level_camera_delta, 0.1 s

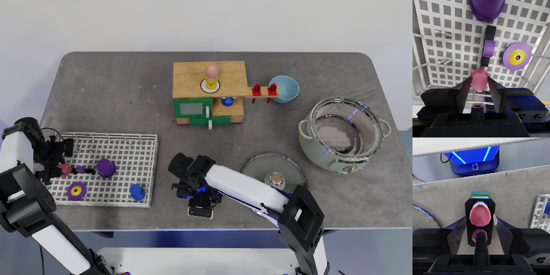R -12 857 233, -1 100 0, -99 -1 14, 60. L -489 878 335, 0 100 1, 13 1 -99, 40. Camera 915, 1 89 46, 100 -1 0

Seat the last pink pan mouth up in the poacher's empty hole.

R501489501500500500501 L500500500500500500460
